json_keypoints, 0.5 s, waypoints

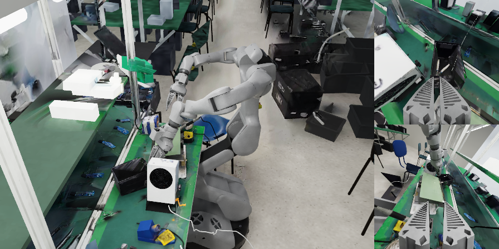R 427 -112 231, 36 74 -56, 92 -18 35, 47. L 558 266 135, 49 24 -84, 49 -87 4, 15. Camera 502 1573 1275, -8 -82 -56, -100 10 0
{"right": {"points": [383.8, -201.6, 297.9, 396.5, -106.2, 218.8, 457.6, -118.3, 242.2]}, "left": {"points": [498.3, 236.9, 235.4, 566.1, 250.5, 135.8, 549.0, 281.1, 134.5]}}

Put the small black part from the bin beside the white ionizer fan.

{"right": {"points": [383.7, -201.6, 297.9, 396.1, -106.3, 218.6, 458.1, -118.4, 242.4]}, "left": {"points": [428.0, 239.2, 243.3, 501.2, 257.2, 149.4, 492.3, 275.0, 148.0]}}
